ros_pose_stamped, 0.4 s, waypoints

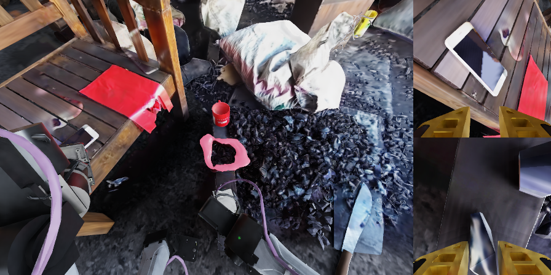R 119 -7 84, 19 9 -98, 42 -91 0, 19. L 166 350 402, 42 73 -53, 72 9 69, 20. Camera 102 21 700, 45 14 -88, 16 -98 -7
right_pose: {position: {x: 0.1191, y: -0.0073, z: 0.0844}, orientation: {x: -0.971, y: -0.213, z: -0.102, w: 0.024}}
right_gripper: {position: 0.0195}
left_pose: {position: {x: 0.1657, y: 0.3504, z: 0.4025}, orientation: {x: -0.473, y: -0.737, z: -0.483, w: 0.022}}
left_gripper: {position: 0.0201}

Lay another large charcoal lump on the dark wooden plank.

right_pose: {position: {x: 0.1188, y: -0.0087, z: 0.0871}, orientation: {x: -0.971, y: -0.213, z: -0.103, w: 0.022}}
right_gripper: {position: 0.0419}
left_pose: {position: {x: 0.1655, y: 0.3505, z: 0.4023}, orientation: {x: -0.472, y: -0.737, z: -0.483, w: 0.022}}
